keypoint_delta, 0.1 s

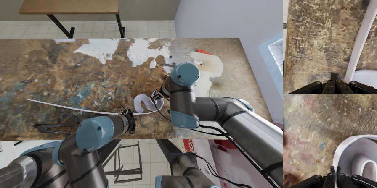R 134 522 119, 0 100 0, -90 0 -43, 5. L -39 509 -30, 26 97 5, -22 1 97, 0. Camera 565, 0 97 25, 100 0 0

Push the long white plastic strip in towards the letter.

R500500500496500498504500502 L567514505500499498498500507
